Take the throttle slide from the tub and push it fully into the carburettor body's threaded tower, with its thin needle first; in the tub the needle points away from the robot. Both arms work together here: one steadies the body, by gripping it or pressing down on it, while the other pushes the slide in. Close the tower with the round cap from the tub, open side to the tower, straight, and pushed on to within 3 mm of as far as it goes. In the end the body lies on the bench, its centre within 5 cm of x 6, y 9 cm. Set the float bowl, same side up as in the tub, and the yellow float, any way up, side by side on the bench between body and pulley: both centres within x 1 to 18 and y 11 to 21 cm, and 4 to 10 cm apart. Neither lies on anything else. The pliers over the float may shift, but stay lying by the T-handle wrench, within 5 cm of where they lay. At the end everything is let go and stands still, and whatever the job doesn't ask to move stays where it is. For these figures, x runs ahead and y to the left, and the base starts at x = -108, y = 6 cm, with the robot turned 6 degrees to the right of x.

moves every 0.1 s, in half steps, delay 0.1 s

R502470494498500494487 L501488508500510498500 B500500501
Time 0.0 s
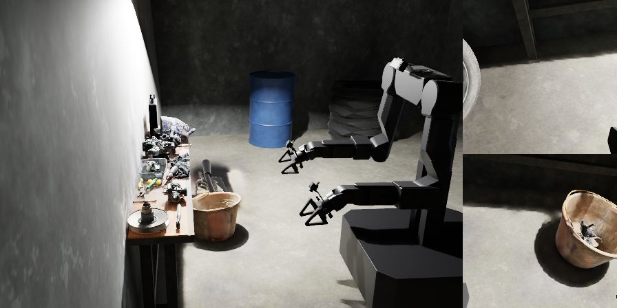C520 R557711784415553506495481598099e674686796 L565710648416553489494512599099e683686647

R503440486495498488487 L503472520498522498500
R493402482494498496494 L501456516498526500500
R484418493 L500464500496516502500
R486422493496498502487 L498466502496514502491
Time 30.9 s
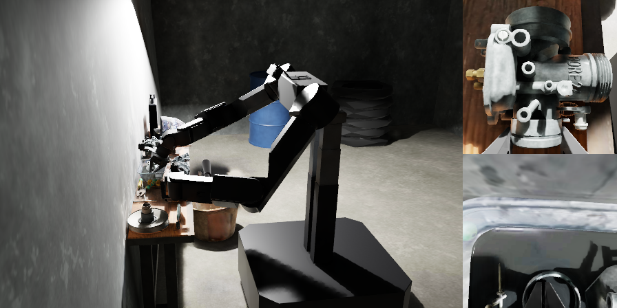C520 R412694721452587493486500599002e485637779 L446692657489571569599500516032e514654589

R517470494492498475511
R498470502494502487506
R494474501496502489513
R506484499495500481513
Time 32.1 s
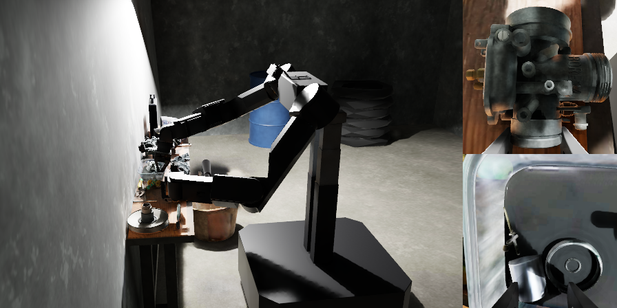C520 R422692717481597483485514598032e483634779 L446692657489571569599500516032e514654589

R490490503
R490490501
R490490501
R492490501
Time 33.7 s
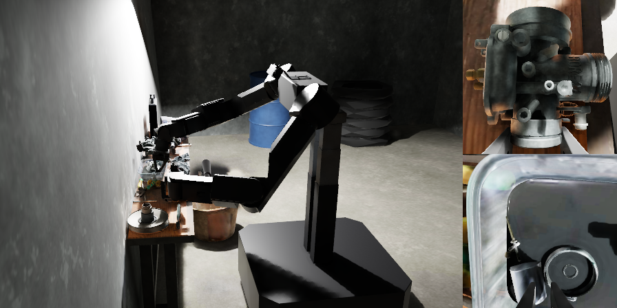C520 R420691718482597482484515598006e483633779 L446692657489571569599500516032e514654589

R493494519500504502505
R492502511500502502505
R492510511
R494518513
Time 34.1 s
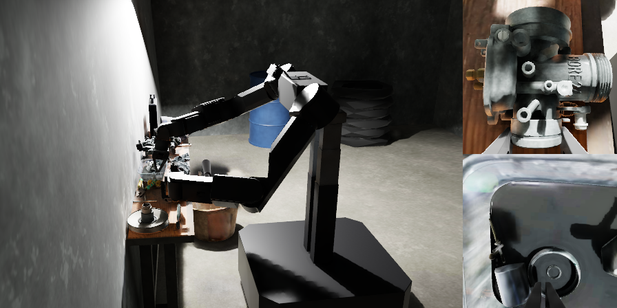C520 R419691720482597483485514598003e483632780 L446692657489571569599500516032e514654589

R500522512
R502520512
R506522515
R509520522
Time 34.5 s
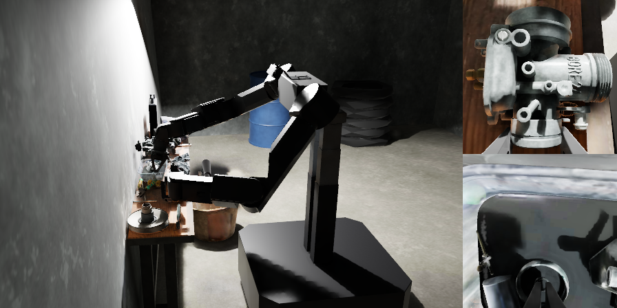C520 R418692722480597483485514598003e483632780 L446692657489571569599500516032e514654589

R508516525
R506512529
R505510535
R506512527
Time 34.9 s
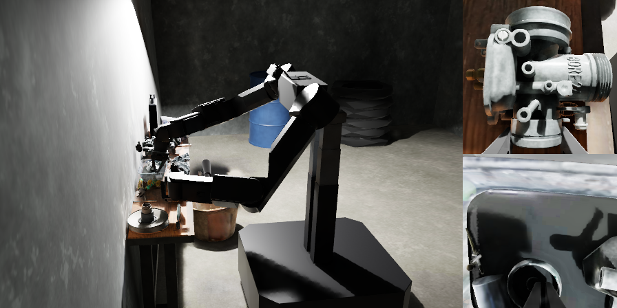C520 R418693723481597483484514598003e484632781 L446692657489571569599500516032e514654589

R507512519
R508508511
R509504507
R507494507
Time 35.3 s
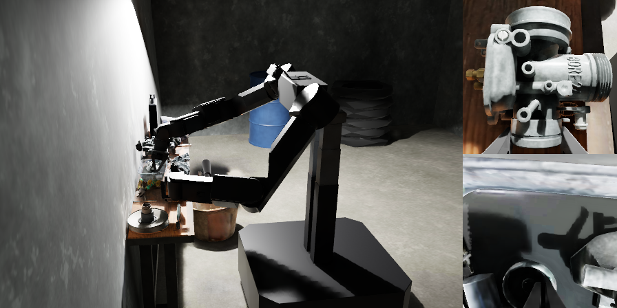C520 R418693725481597483485514598003e484632782 L446692657489571569599500516032e514654589

R505482507
R503472505
R497466506
R493470505
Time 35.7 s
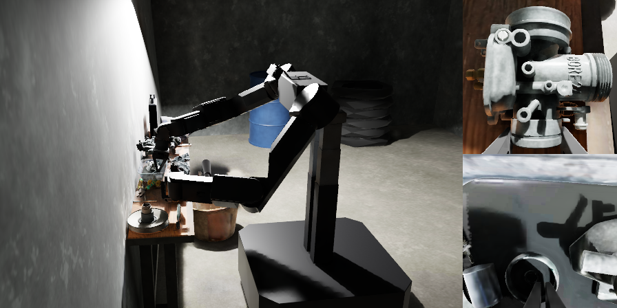C520 R419692725483597484486514598003e484632782 L446692657489571569599500516032e514654589

R495480505
R499492506
R499492506
R499492506
R499492508
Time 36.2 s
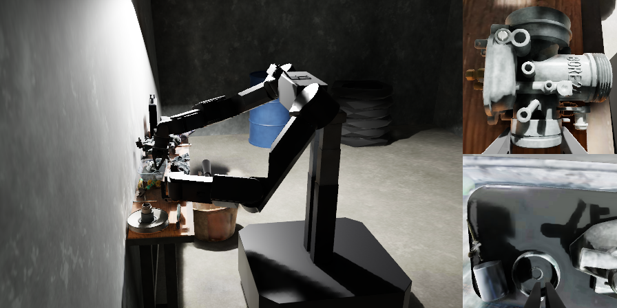C520 R419689725482597483486514598003e484630783 L446692657489571569599500516032e514654589

R499496506
R501498504
hold
hold
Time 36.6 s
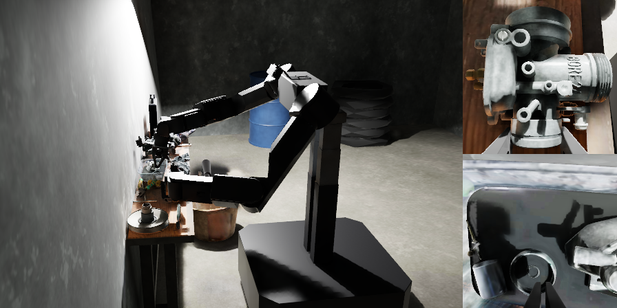C520 R418688726481597483486514598003e484630783 L446692657489571569599500516032e514654589

hold
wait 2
R502500484496494499509
R507502469494488501509
R510504461492488501515
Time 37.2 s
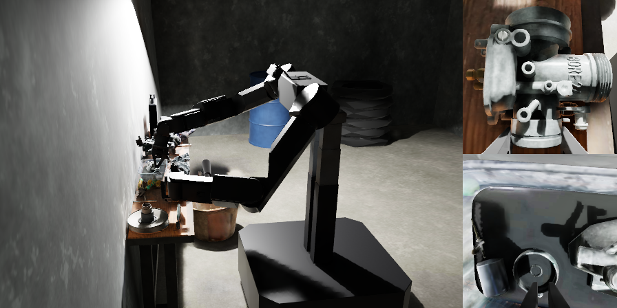C520 R418688725481596482484515597009e484630784 L445692657489571569599500516032e514654589

R512506459492488499511
R513510464494488497506
R513512468494492497507
R512514473496494497506
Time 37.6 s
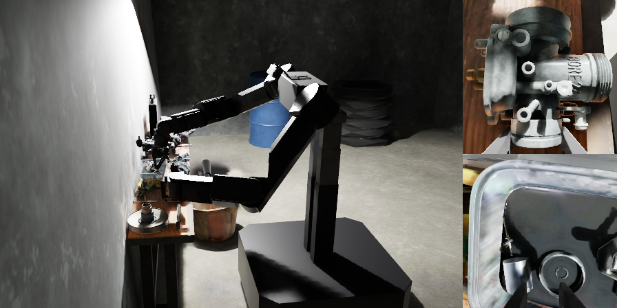C520 R419687720482596477477519595023e484631783 L445692657489571569599500516032e514654589

R512514473496494497500
R510512473496494499500
R510514475
R512516475
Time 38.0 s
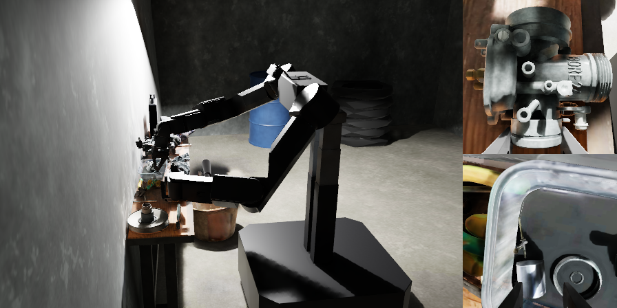C520 R419688717482595475474520594027e484631782 L445692657489571569599500516032e514654589

R512514475
R509514481
R508512487
R508512489
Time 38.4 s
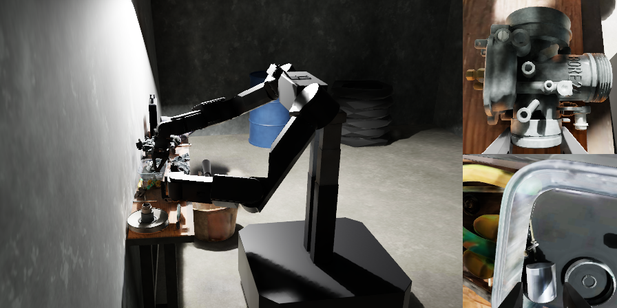C520 R420688715482595474474521594027e483632781 L445692657489571569599500516032e514654589

R510512489
R508512489
R507510493
R505506497
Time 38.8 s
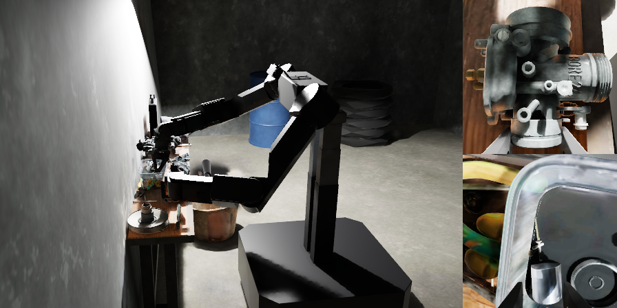C520 R420689714483595473473521594027e483633780 L445692657489571569599500516032e514654589

hold
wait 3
R500506500
R500512500
R500518500
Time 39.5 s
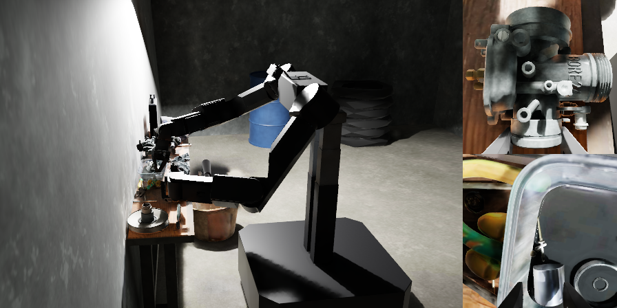C520 R421690713482595473473522594027e484633780 L445692657489571569599500516032e514654589

R500520502
R499518504
R501520504
R502514502
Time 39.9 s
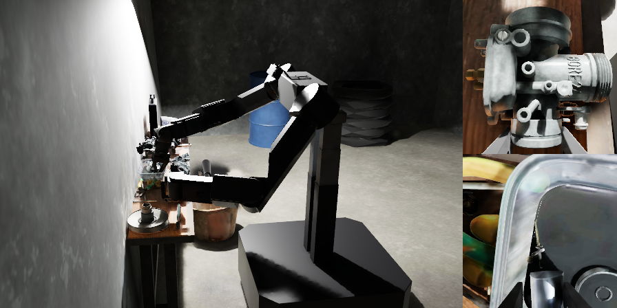C520 R420693713482595473473522594027e484634779 L445692657489571569599500516032e514654589

R502516502
R502516500
R502516502
R504512501
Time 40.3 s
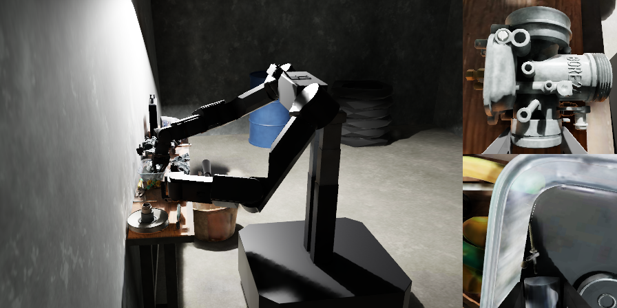C520 R420694714482595473473522594027e484635779 L445692657489571569599500516032e514654589

R504508501
R502506500
R502506500
R502506500
R502504500
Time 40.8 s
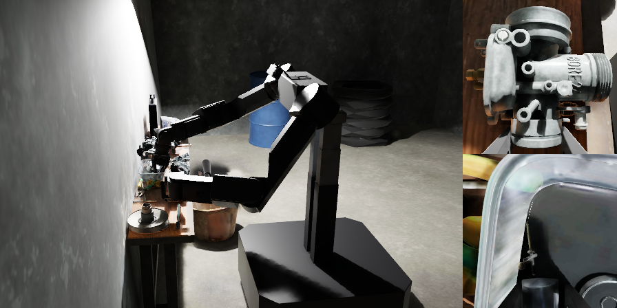C520 R420695714483595473473522594027e484635779 L445692657489571569599500516032e514654589

R502504500
hold
hold
R502502500500500498473
R502502500500500498473
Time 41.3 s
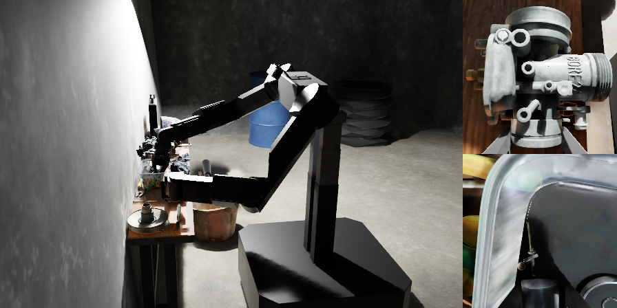C520 R420695714483595473473522594024e484635779 L445692657489571569599500516032e514654589

R500500500500500500478
R500500502500500500479
R500500502500500500479
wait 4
R499482504 L497480504
R497464506 L493460505
R493434505 L471464518501514504490
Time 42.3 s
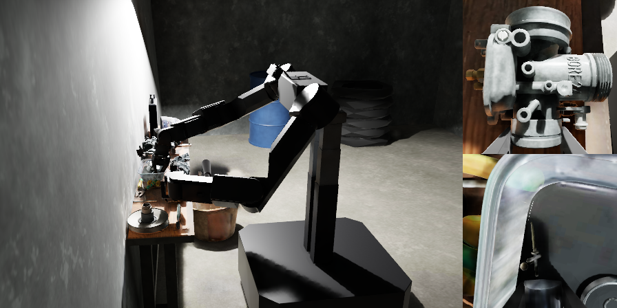C520 R421695714484595473473522594022e484635779 L446692657490572569599498517032e513653590

R487408504 L447468531503528508490
R491390491499500510490 L440486524502512502490
R503388478502502510490 L464498527506502499490
R507422477501498510490 L490508513e485482504
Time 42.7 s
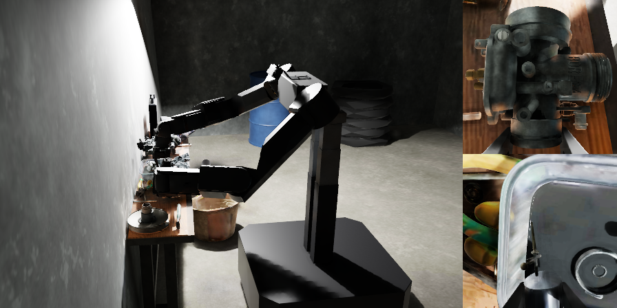C520 R424684714486596477478520595022e483631780 L439690661497572569600501504032e504647595

R519450466504500513490 L495510503e489480494
R538472463511508510490 L496504499
R553474443509502507490e476478472 L492506489
R557474429509500509490e468474459 L493502491
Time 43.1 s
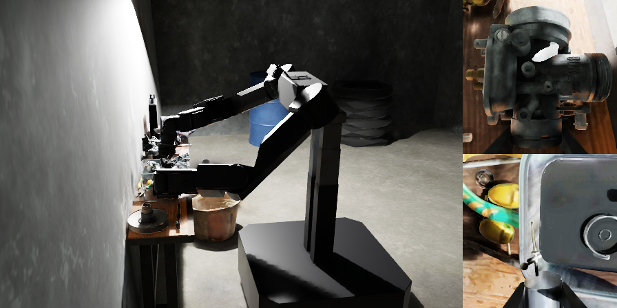C520 R429682711483597485484512598022e481629779 L439693664498570571600500503032e502646597

R552470437511502510490 L495502491
R547472438511502510490 L495502491e494480489
R538498445507500509490 L495502491e492476489
R525516455503498508490 L498502484
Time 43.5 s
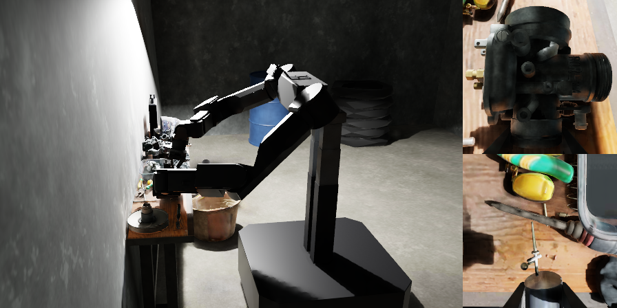C520 R442684700479598496489502599022e476629769 L439693664498570572600500504032e502645596

R516524472e494510473 L498500484
R512532486e500514484 L498502488
R503524492 L497502490
R492518497 L499500492
